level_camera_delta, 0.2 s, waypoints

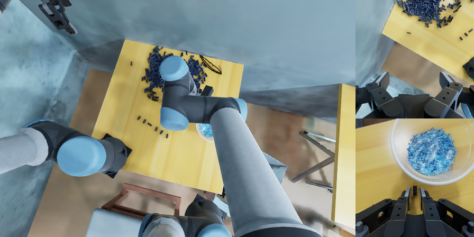R 73 679 177, 31 94 -16, -46 0 -89, 15. L -296 379 359, -2 100 1, 28 1 -96, 85. Camera 719, -1 98 20, 100 1 0

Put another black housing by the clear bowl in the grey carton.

R505514497500500500500 L500500500500500500500
